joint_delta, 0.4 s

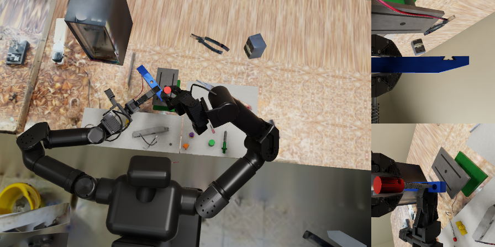R joints -101 -41 52 -106 21 -68 69, 421 -16 342, 53 56 -63, -72 69 1, 29. L joints 88 107 71 -145 146 -33 -1, 476 48 217, 72 -69 -2, -21 -24 95, 26. Camera -20 -146 1445, 28 3 -96, 13 -99 0

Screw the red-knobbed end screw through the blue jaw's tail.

R513504495486516512498471 L500500500500500500500474
